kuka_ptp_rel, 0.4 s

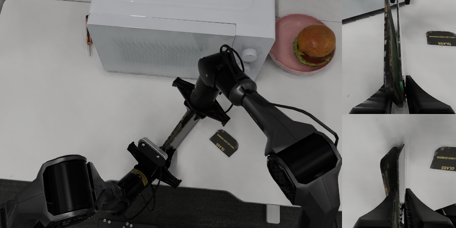R joints 33 117 -89 9 67 65, 316 -55 98, -12 14 -98, -57 -82 -5, 13. L joints -71 122 -28 -36 -56 3, 228 6 28, 70 -45 -55, -55 -83 -1, 16. Camera 6 -22 942, 34 3 -94, 9 -100 0

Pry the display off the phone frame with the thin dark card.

R: PTP_REL {A1 -0.71, A2 0.92, A3 -1.52, A4 -0.04, A5 0.70, A6 -0.59}
